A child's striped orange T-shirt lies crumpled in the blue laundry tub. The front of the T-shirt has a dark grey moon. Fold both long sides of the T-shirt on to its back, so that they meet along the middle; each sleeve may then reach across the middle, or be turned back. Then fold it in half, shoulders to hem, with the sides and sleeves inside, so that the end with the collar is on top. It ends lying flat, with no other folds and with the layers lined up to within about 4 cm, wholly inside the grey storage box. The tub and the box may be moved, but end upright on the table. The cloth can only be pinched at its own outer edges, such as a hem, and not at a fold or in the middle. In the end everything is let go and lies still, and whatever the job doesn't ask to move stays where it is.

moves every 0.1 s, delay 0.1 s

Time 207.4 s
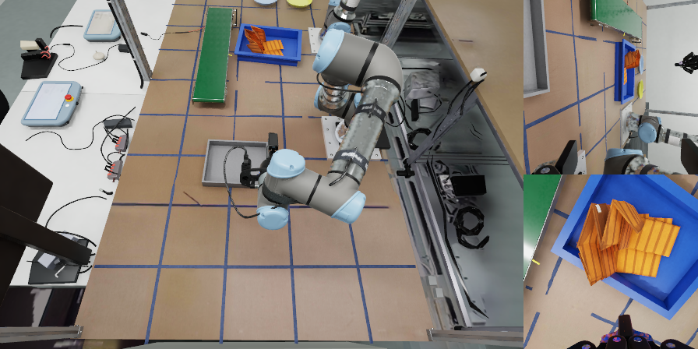C560 R510674596509598484589499546001 L513680379501534594500406534088

hold
hold
hold
hold
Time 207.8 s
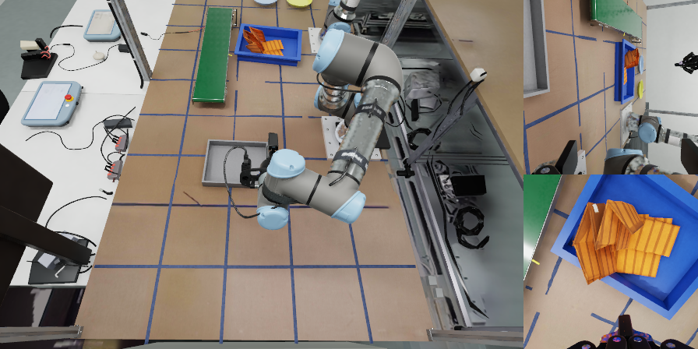C560 R510674596509598484589499546001 L513680379501534594500406534088

hold
hold
hold
hold
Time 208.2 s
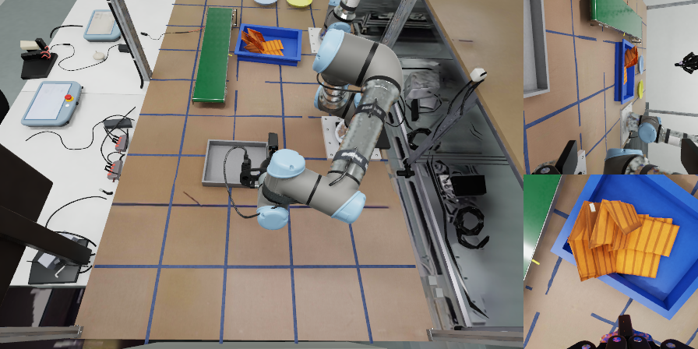C560 R510674596509598484589499546001 L513680379501534594500406534088

hold
hold
hold
hold
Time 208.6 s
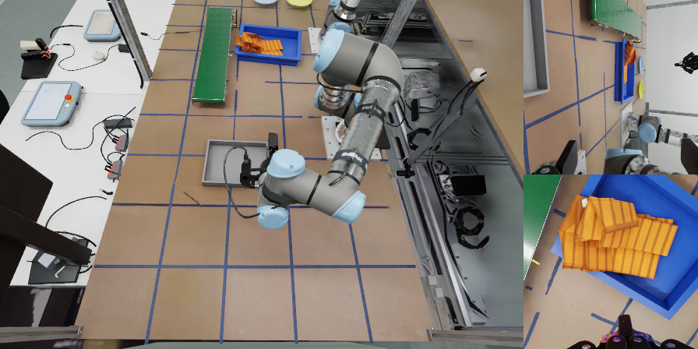C560 R510674596509598484589499546001 L513680379501534594500406534088

hold
hold
hold
hold
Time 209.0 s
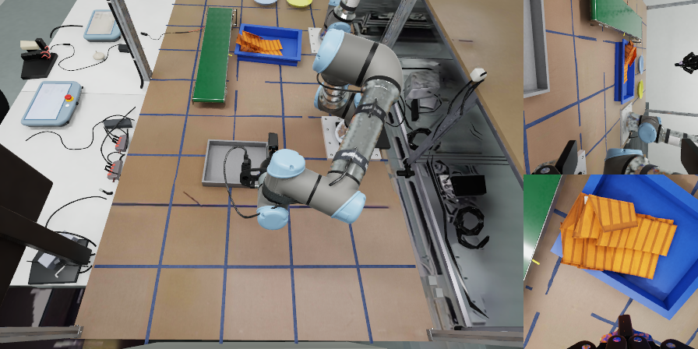C560 R510674596509598484589499546001 L513680379501534594500406534088

hold
hold
hold
hold
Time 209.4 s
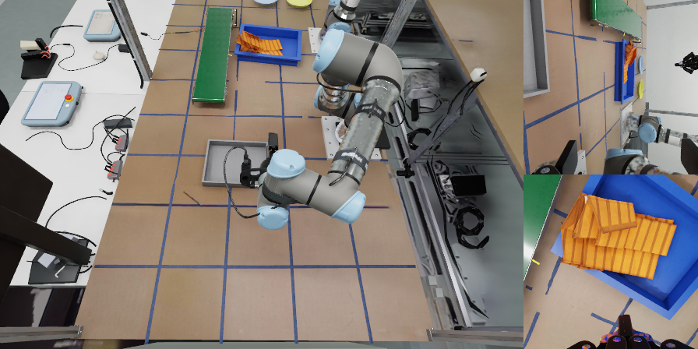C560 R510674596509598484589499546001 L513680379501534594500406534088

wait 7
R500504500
R500516499501501500500
R500535498502502501500
R502557497503503501500
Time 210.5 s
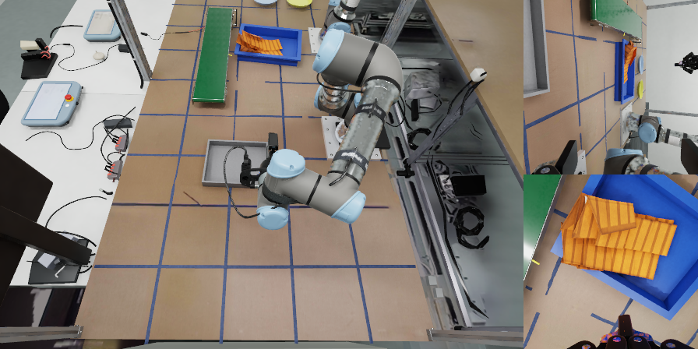C560 R510675596509598484589499546001 L513680379501534594500406534088

R506578496505504501500
R513596495506506502500
R522610495507507502500
R532618494508508503500
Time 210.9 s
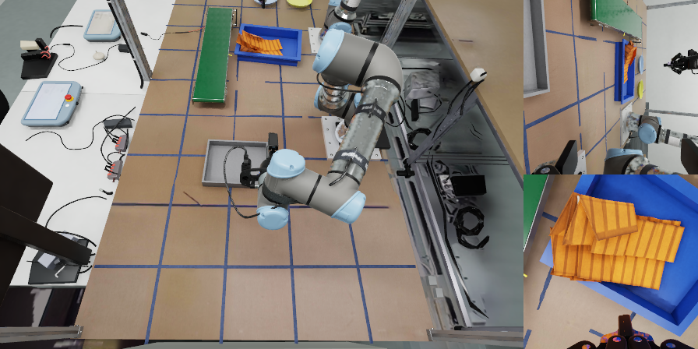C560 R511692595508599488590498543001 L513680379501534594500406534088

R543620494508508503500
R553617495508508504500
R561609496507508504500
R564598497507507504500
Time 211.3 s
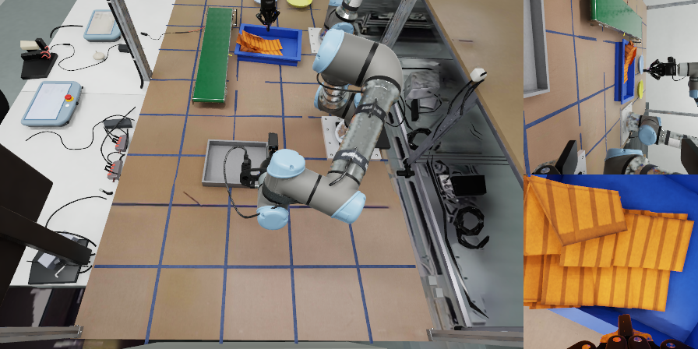C560 R521725594504600495593498536001 L513680379501534594500406534088

R563583499506507504500
R556566500505505503500
R544547500503504503500
R529529501502503502500
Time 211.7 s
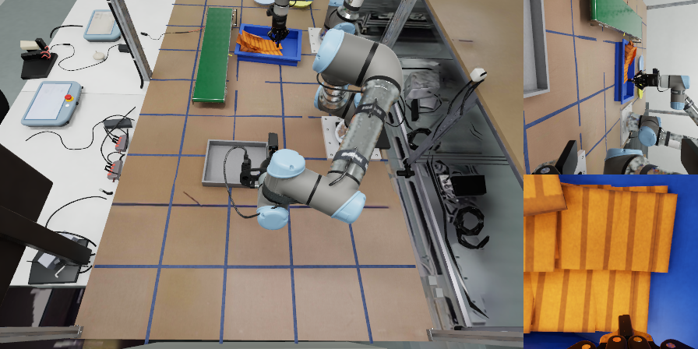C560 R536744594501600499595499531001 L513680379501534594500406534088

R517516500
R509508500
R504503500
R502501500
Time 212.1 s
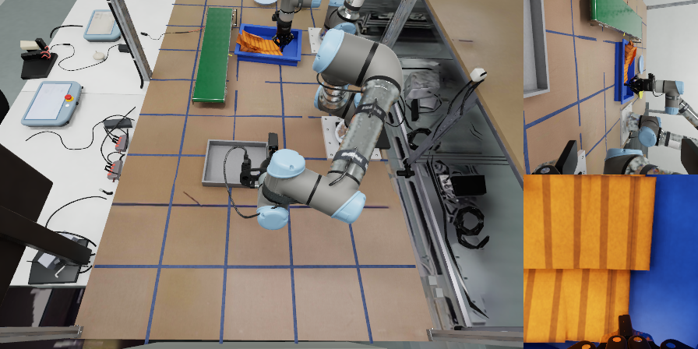C560 R540748594500600500596500530001 L513680379501534594500406534088

hold
hold
hold
hold
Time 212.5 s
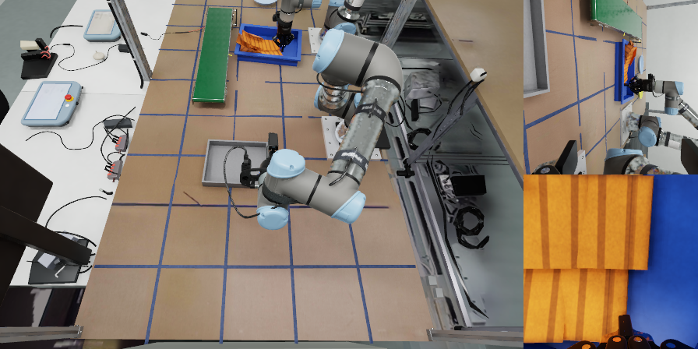C560 R540748594500600500596500529001 L513680379501534594500406534088

hold
hold
R500500500500500500531
R500500500500500500531
R500500500500500500531
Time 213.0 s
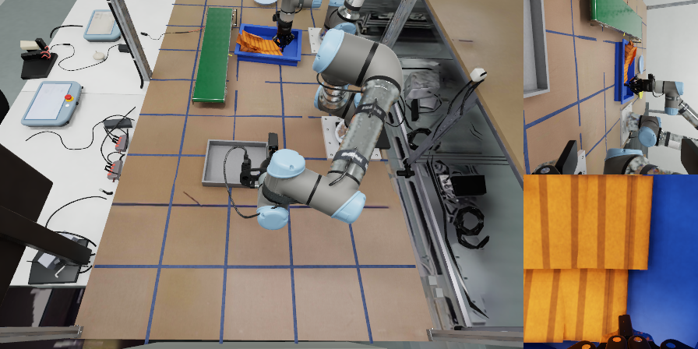C560 R540748594500600500596500529001 L513680379501534594500406534088

R500500500500500500531
R500500500500500500518
hold
hold
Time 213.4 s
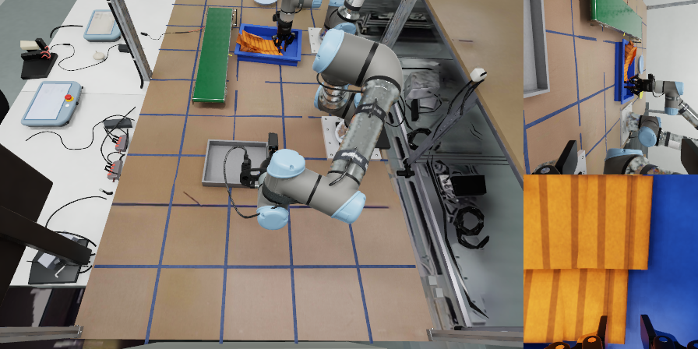C560 R540748594500600500596500529032 L513680379501534594500406534088

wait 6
R500501500
R499503500
R499503500500501500500
R499505500500502500500
R500505500
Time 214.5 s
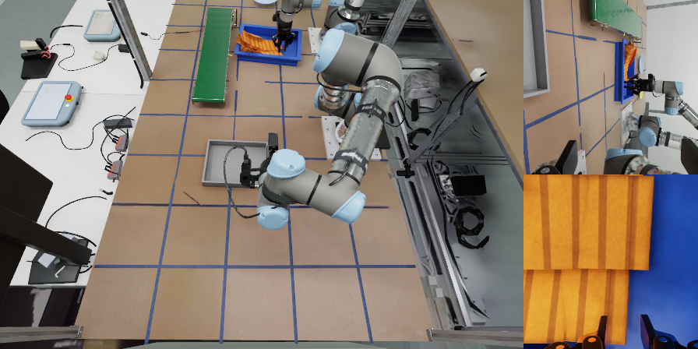C560 R540748594500600500596500529032 L513680379501534594500406534088

R500505500500503500500
R500505500
R500505500
R500505500500503500500
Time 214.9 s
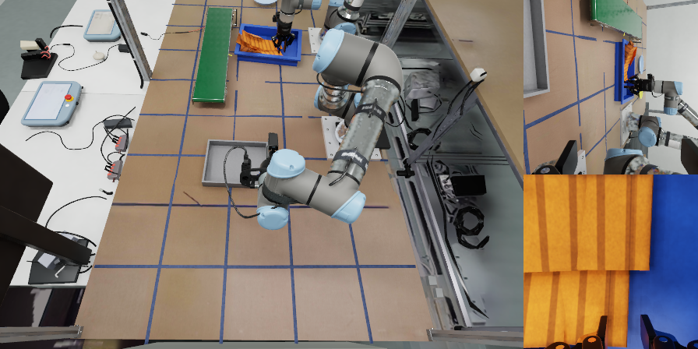C560 R539749594500600500596500527032 L513680379501534594500406534088

R500505500
R500505500
R500505500500503499500
R500504500
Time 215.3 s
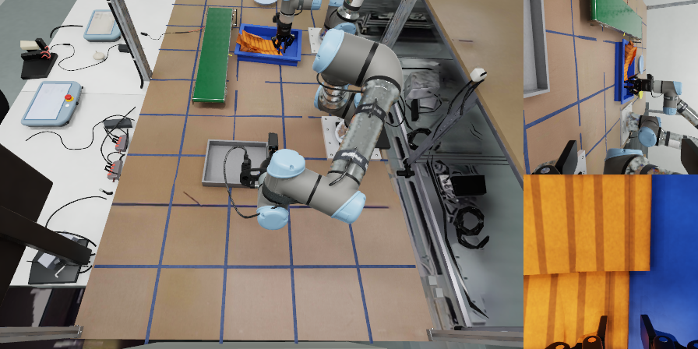C560 R539750594499600500597501525032 L513680379501534594500406534088

R500503500
hold
hold
hold
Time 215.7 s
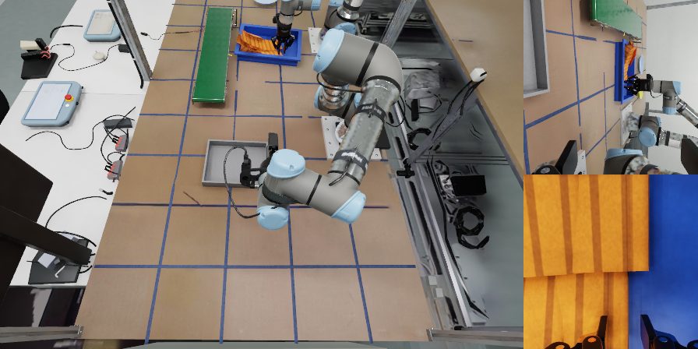C560 R540751594500600500597500524032 L513680379501534594500406534088

R499501500
R499502500
R499502500
R499503500
